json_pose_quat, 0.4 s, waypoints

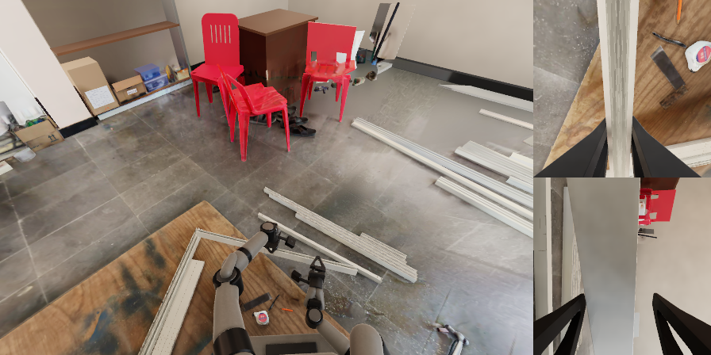R 464 -141 245, 97 -21 -13, 13 -3 99, 64. L 533 68 244, -14 3 -99, -95 28 14, 18. Camera -48 72 1340, 70 1 -71, -1 -100 -3
{"right": {"position": [0.464, -0.141, 0.245], "rotation": [0.513, 0.587, 0.471, 0.413], "gripper": 0.064}, "left": {"position": [0.533, 0.068, 0.244], "rotation": [0.048, 0.596, -0.800, -0.053], "gripper": 0.018}}

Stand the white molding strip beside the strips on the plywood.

{"right": {"position": [0.416, -0.149, 0.242], "rotation": [0.495, 0.611, 0.477, 0.393]}, "left": {"position": [0.532, 0.068, 0.244], "gripper": 0.000}}
